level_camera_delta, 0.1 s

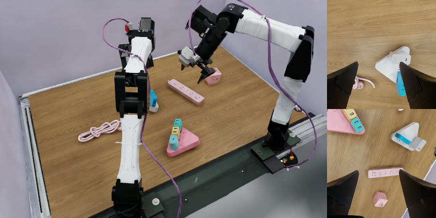R 104 580 755, -51 84 -18, -72 -30 62, 76. L -128 658 895, -42 73 54, 88 20 42, 80. Camera 837, 0 71 70, 100 -1 0

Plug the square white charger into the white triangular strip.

R500500500500500500499 L500500500500501499500
